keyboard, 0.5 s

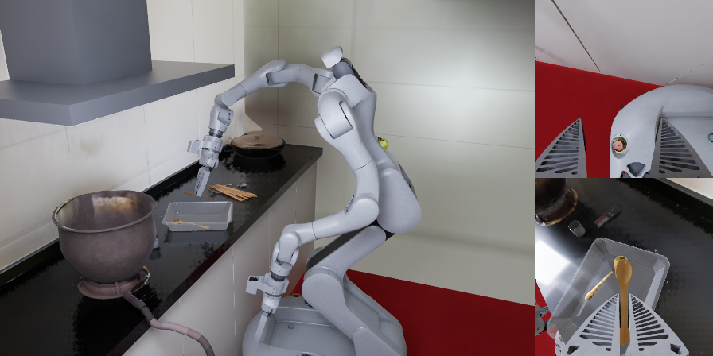R -284 724 1809, -28 90 -34, -44 20 87, 13. L -27 1117 1440, -26 97 4, 17 1 98, 119. Base. Camera 832, 0 34 94, 100 0 0

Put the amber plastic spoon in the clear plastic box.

R> a4 f6 s7 k4 e21 l8 x13
